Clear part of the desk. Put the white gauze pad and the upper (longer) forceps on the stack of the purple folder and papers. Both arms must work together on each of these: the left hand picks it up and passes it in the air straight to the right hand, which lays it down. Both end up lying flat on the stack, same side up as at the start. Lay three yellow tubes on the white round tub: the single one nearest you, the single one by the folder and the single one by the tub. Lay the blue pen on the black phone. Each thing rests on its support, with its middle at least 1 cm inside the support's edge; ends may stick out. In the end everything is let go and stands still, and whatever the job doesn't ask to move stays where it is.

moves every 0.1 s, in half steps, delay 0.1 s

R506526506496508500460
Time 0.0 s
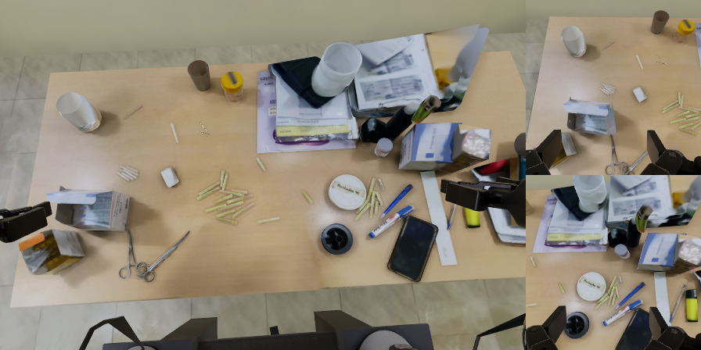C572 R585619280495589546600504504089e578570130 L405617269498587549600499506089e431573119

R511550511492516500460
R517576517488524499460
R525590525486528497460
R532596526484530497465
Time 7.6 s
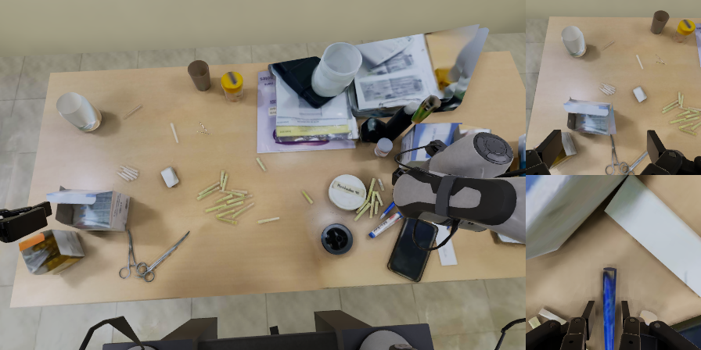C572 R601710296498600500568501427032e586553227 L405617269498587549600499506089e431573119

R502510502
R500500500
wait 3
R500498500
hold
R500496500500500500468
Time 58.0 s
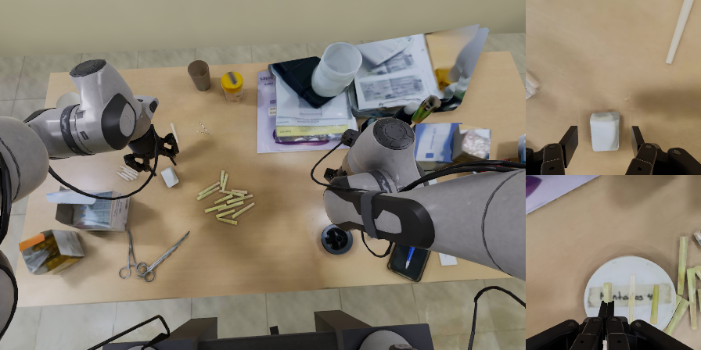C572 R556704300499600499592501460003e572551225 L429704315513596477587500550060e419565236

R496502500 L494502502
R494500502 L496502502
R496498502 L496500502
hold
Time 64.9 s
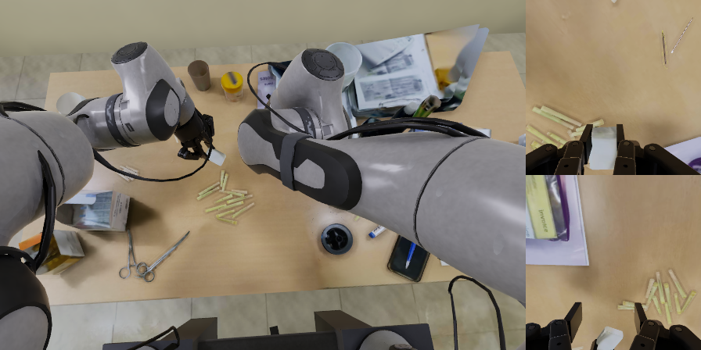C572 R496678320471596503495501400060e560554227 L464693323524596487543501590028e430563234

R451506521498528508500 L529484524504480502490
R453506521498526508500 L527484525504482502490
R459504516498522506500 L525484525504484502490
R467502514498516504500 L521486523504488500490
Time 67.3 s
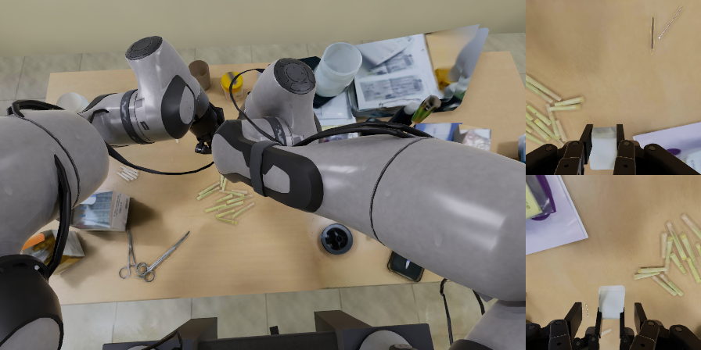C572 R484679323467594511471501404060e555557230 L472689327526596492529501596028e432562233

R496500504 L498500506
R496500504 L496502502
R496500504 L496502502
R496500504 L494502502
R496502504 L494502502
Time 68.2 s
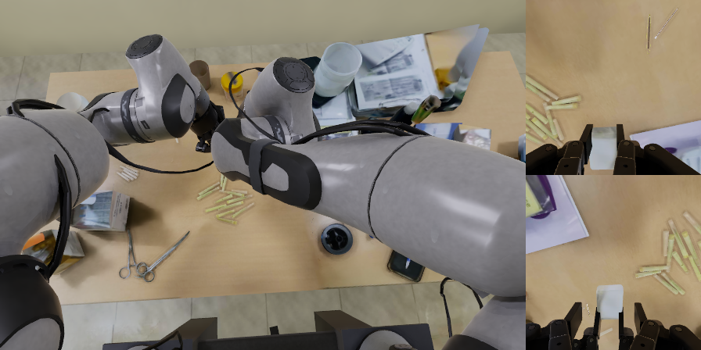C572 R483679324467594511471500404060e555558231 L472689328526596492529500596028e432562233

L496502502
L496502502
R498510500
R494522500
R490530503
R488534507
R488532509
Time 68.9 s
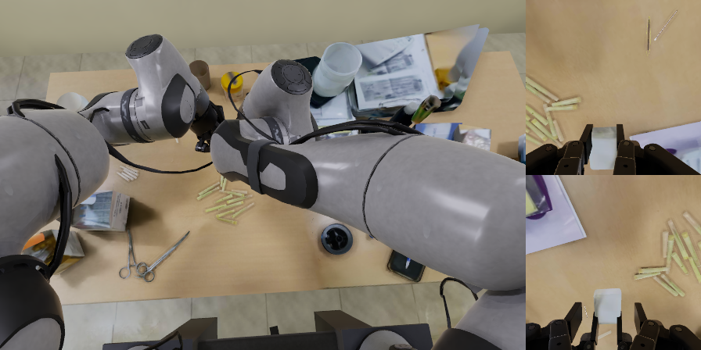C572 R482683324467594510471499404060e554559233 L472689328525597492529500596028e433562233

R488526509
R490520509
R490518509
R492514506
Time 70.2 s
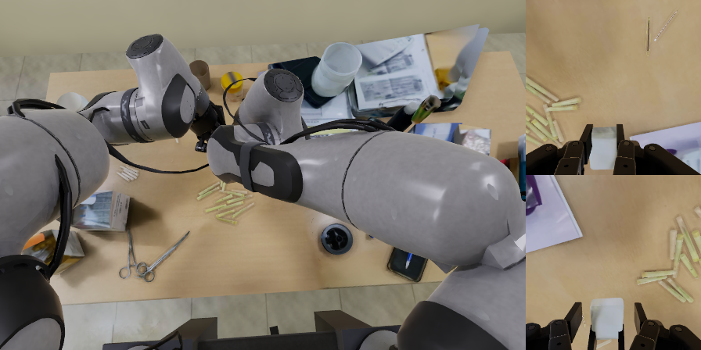C572 R480688325467594510470499404060e552562236 L472689328525597492529500596028e433562233

R500500502502498500460
R500500500502498500460
R500500500502498500460
R500500500502498500462
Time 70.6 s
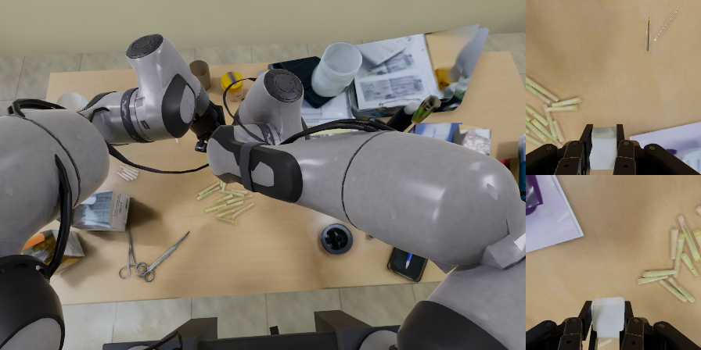C572 R480688325467594510470500405029e552563236 L472689328525597492529500596028e433563233

R500502500502498500472
R500500500502498500472
R500500500502498500472
hold
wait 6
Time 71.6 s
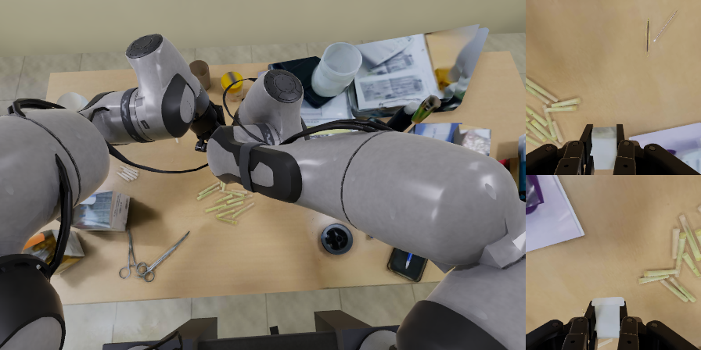C572 R480688326467594511470500404028e552563236 L472689328525597492529500596028e433563233

hold
hold
hold
hold
L502500498500500498528
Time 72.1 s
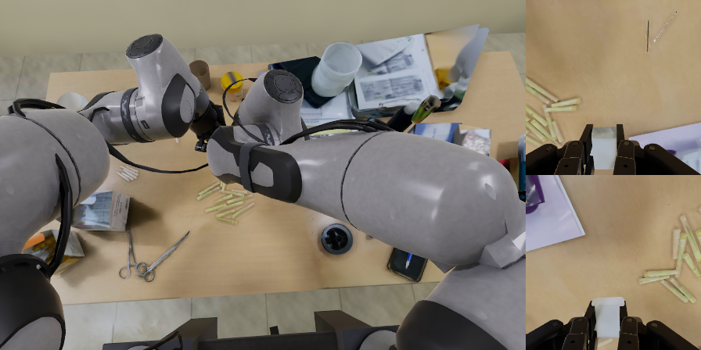C572 R480689326467594511471501404028e552563236 L472689328525597492529500596028e433563233

L502500498500500498528
L502500498500500498528
R502500496 L502500498500500498520
R504500496 L500498498500500498512
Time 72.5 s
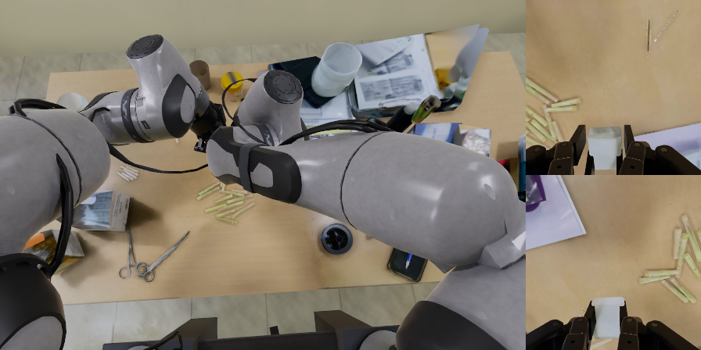C572 R479688326467594511472501404028e552563236 L472690328525597492529500596053e433563233

R504502498
R504500498
R504500498
R504500498
R504500498
R504500498
R504500498
hold
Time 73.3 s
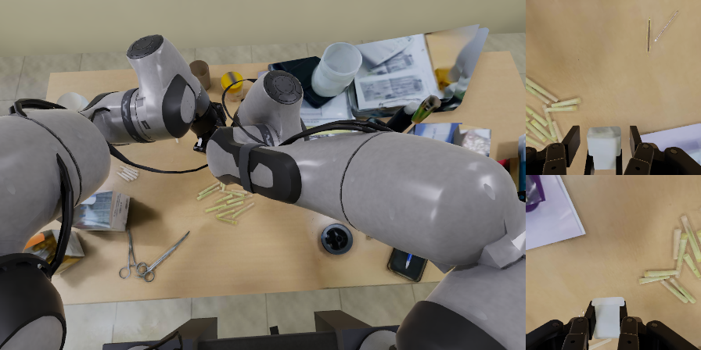C572 R480689325467594511472501404028e552563236 L472690328525597492528500596056e432563234

L488486503
L474472505
R518500497 L458462496502498502500
R534504492 L447454483500494502500
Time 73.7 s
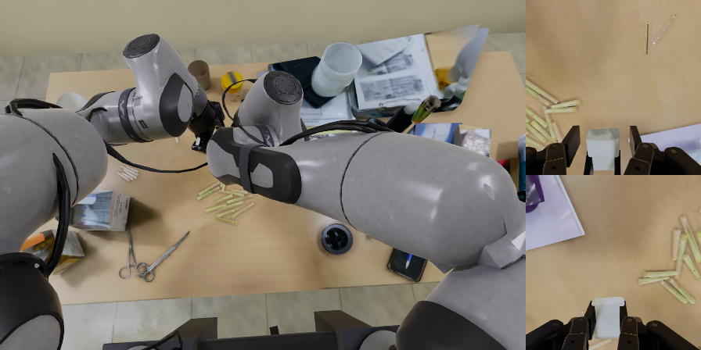C572 R480689325467594511472501404028e552562236 L470688329525596493528499596056e432562232

R556506499498508500490 L443464451500484506472
R572506506500512500490 L444480423501474510472
R569502508500512500490 L453492414501470512475
R571502520502516500490 L459500406501464514485
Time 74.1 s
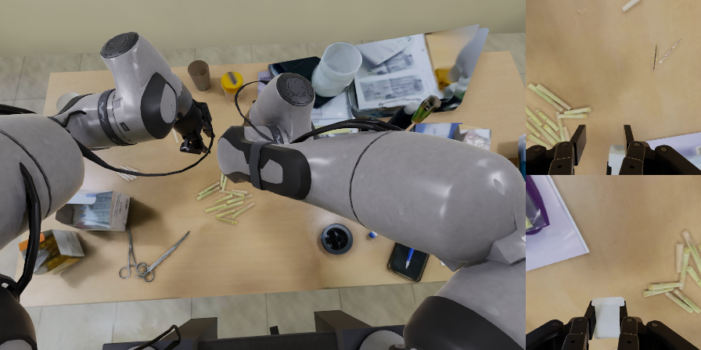C572 R489691326468594512466500406028e554562237 L462685324524597495520500598034e430558227

R574500530502522500490 L462504400503462516494
R574502538502526500490 L462506400503462516500
R579504544500530500490 L460506396503462518500
R579504546500532502490 L456504394503462518500
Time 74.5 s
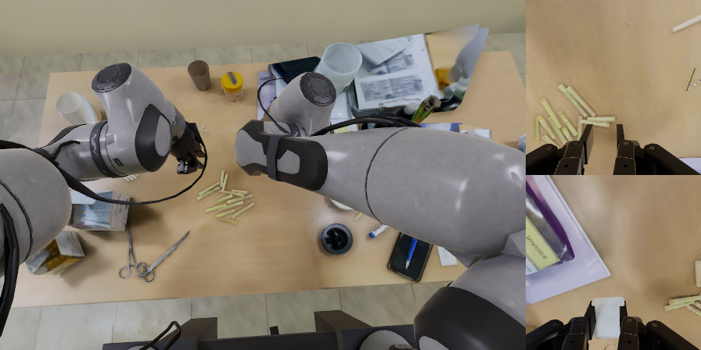C572 R500693332470594516455501411028e556562237 L458688311519598498503501600028e430552218

R577506548500532502490 L454502398503462518500
R573508548500534502490 L456502398501462518500
R571512550500534500490 L456502398501462518500
R567516550500534500490 L458502402501462516500
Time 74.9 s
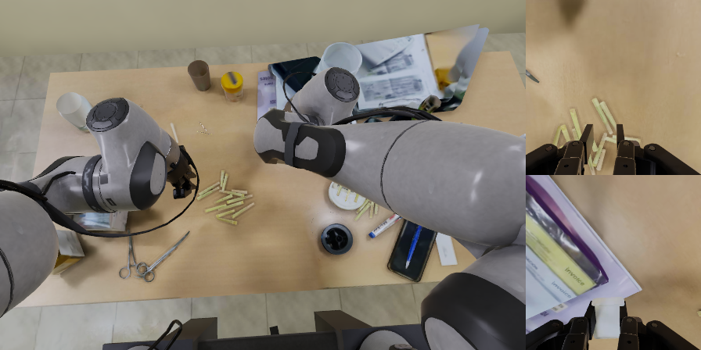C572 R512693338472594521441500420028e558562238 L451690297512599499484503599028e429548209

R553526545500534500490 L460502402503462516500
R540532540500534500490 L460504402503462516500
R530536536502534500490 L463502404501462516500
R514536529502528500490 L463504404501462514500
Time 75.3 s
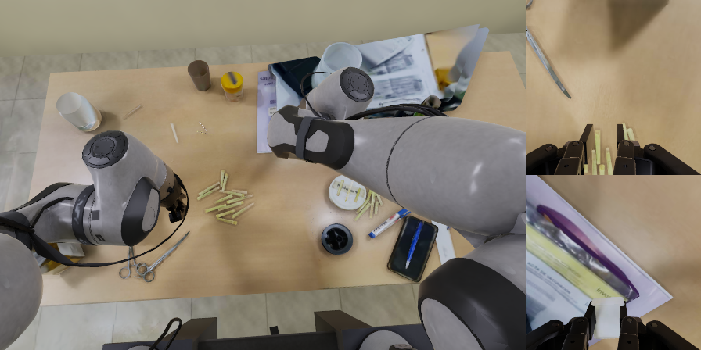C572 R522696343477594525428500431028e558563240 L446693283505600499467503594028e428546200

R501536524502522500490 L463504406501462514500
R493536520502518500490 L461504410501464514500
R489528519502512500490 L457508412501462514500
R489522519502508500490 L457510418501464514500
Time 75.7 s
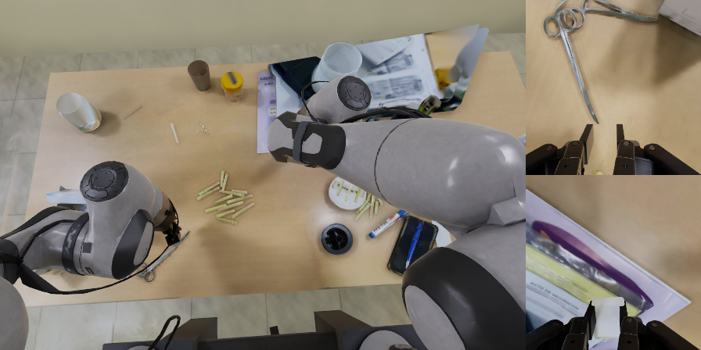C572 R523701343479594527421500438028e557565242 L441696270500600496450503587028e427544193

R491516519 L460510426501466512500
R491510521 L469506444503474510500
R491506521 L475508455502478508500
R491504521 L480508467502480508500
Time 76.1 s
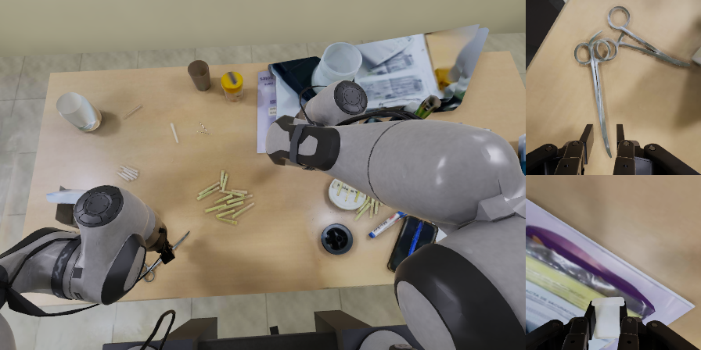C572 R523703343480594527420501439028e556567243 L435699260496600493438503579028e427544189

R491504521 L482510473502482508500
R491504519 L485508479502486508500
R491506517 L487508483502488508500
R493506510 L489506487502490506500
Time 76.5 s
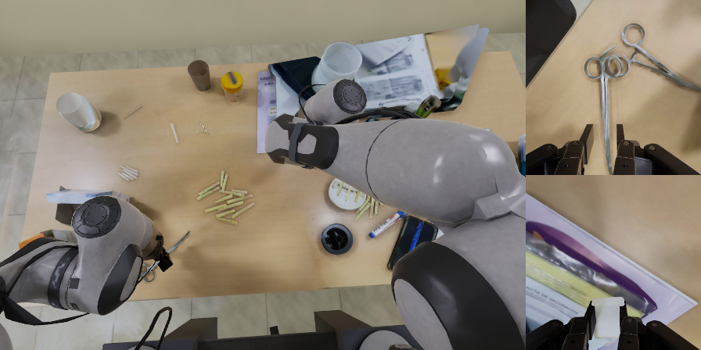C572 R522703345480594528420501440028e555567243 L433701255495600491433503574028e427544188

R496504506 L492504492504492506500
R498502506 L494506494504494504500
R498500506 L496510496504496504500
R498500504 L496514496504498504500
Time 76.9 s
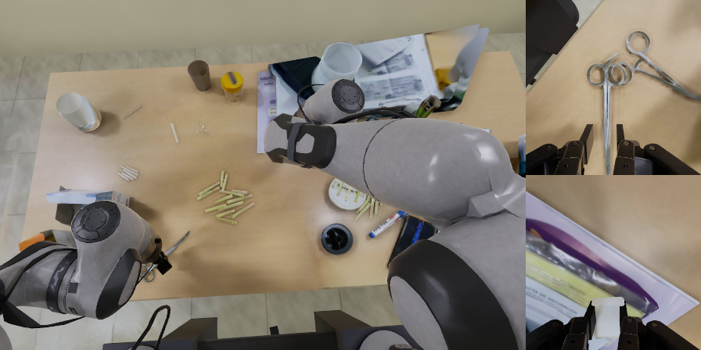C572 R522703345480594528420501440028e555568244 L432702254495599491431502572028e427544188

R496500504 L498512498
R496500504 L500508500
R496500504 L500504502
R496500504 L500502504
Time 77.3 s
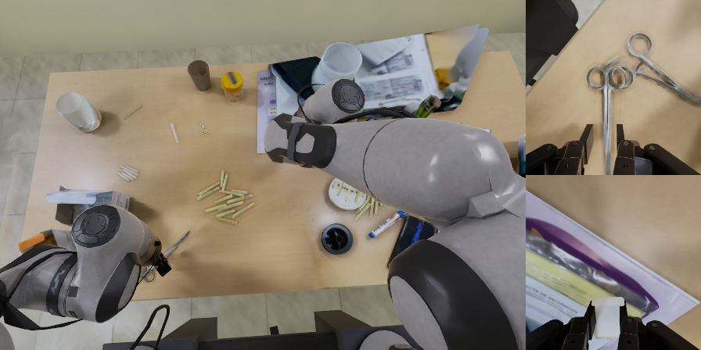C572 R522703345480594528420501440028e555568244 L432703253494600492431502572028e427544189

R498502504 L500502504
L500502504
L502502504
L502502504
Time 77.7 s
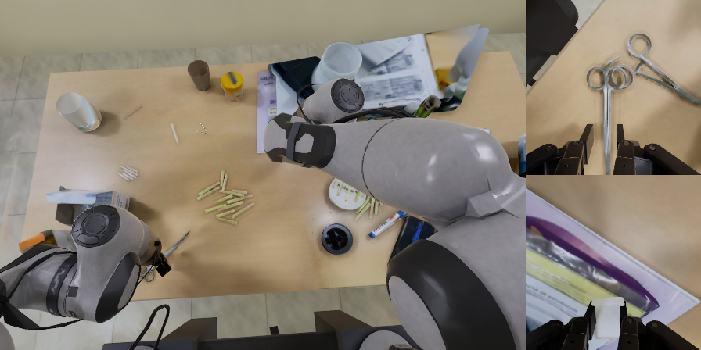C572 R522703346480594528420501440028e555568244 L432703253494600492431502572028e427544189

L502502504
L502502504
L500502504
hold
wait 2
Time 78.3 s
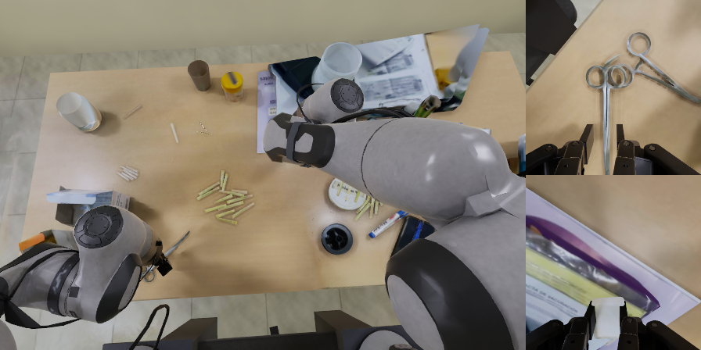C572 R522703346480594528420501440028e555568244 L432703254493600493431501572028e427544189

hold
R500500498500500500524 L500506500
R500500498500500500524 L500512498
R500500498500500500524 L502516498
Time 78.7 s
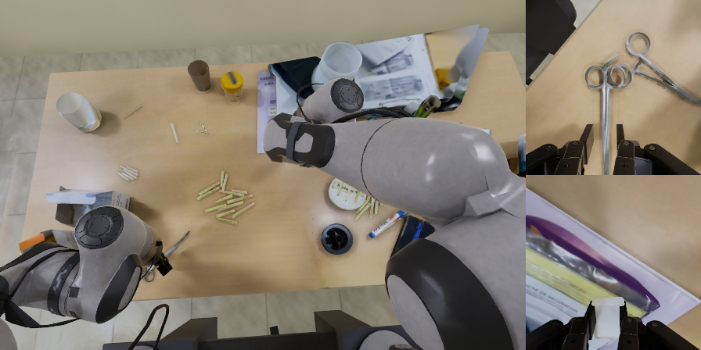C572 R522703346480594528420501440035e555568244 L432704254493600493430500572028e427544190

R500500498500498500517 L502520498
R500500498500498500508 L500520498
L500520500
L500520500
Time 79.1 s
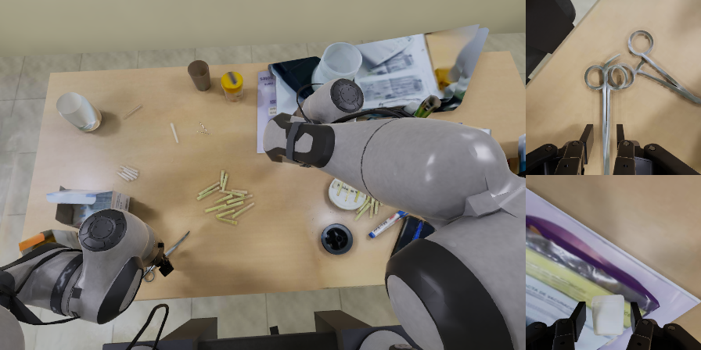C572 R522703346480594528420501440052e555568244 L432706253493600493430500572028e427544194

L500518500
L500518502
L500520502
L500518504
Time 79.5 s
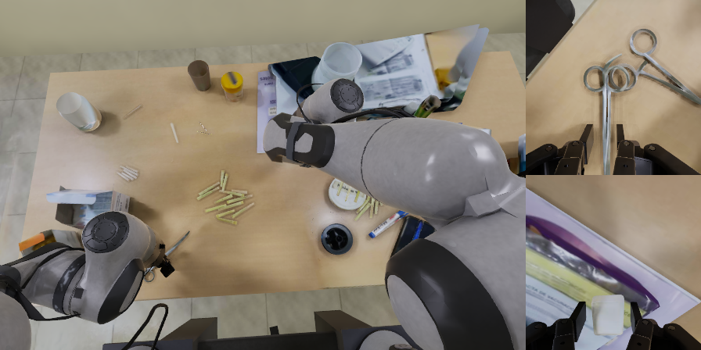C572 R522703346480594528420501440052e555568244 L431709253493600493430500572028e427545198

L502516504
L502510506
L500504508
L501500510
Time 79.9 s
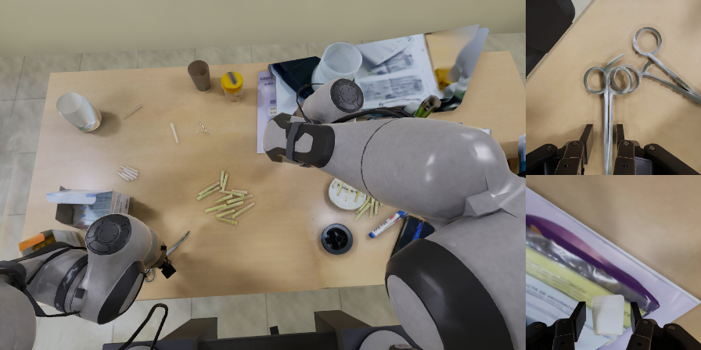C572 R522703346480594528420501439052e555568244 L432711252493600493430500572028e426546200

L501500510
L500500508
L498500508
L498500508
L498500508
L500500508
L500500508
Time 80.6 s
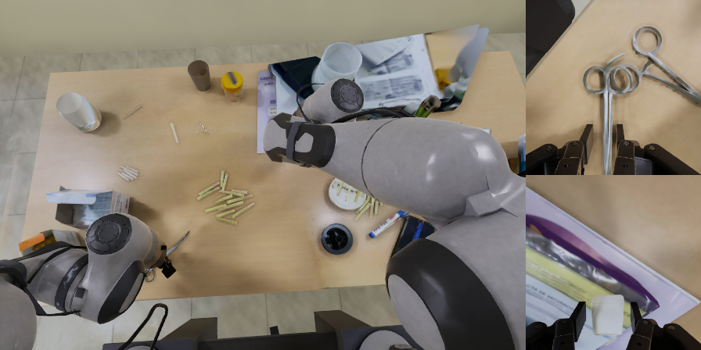C572 R522703346480594528420501439052e555568244 L432711252493600493430500572028e426546201

L500500508
L500500506
L500500506
L500498504
L500498504
L500498504
L500498504
L500498504
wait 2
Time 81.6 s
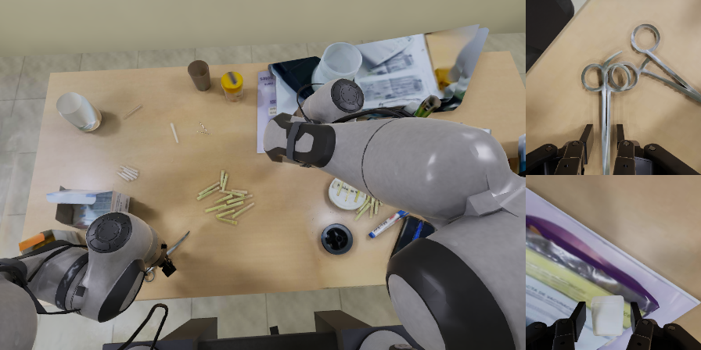C572 R522703346480594528420501439052e555568244 L432711253493600494430500572028e426546201

hold
hold
hold
hold
L500500500
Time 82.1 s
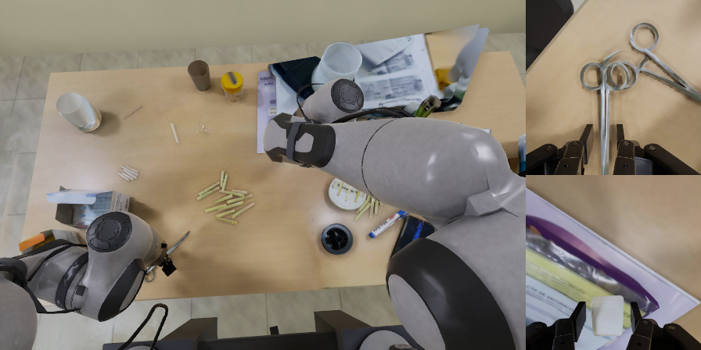C572 R522703346480594528420501439052e555568244 L432711253493600494430500572028e426546201

hold
L502500502500500500472
L502500500500500500472
L502500500500500500475
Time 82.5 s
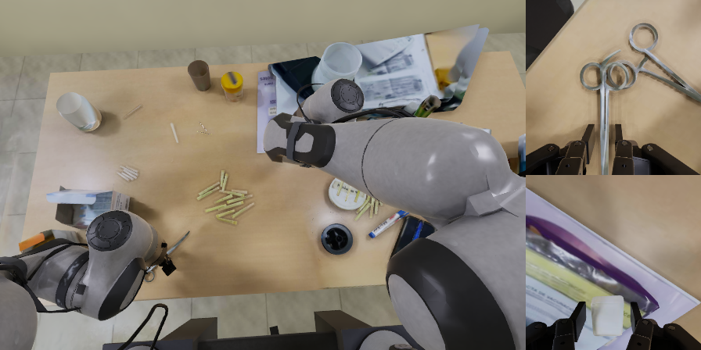C572 R522703346480594528420501439052e555568244 L432711254493600493430500572015e426546201

L502500500500500500485
L502500500500500500491
L500500500500500500491
L500500500500500500491
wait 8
R500484498 L500492500
R500470496 L500484500
R493452474500496500484 L506470504
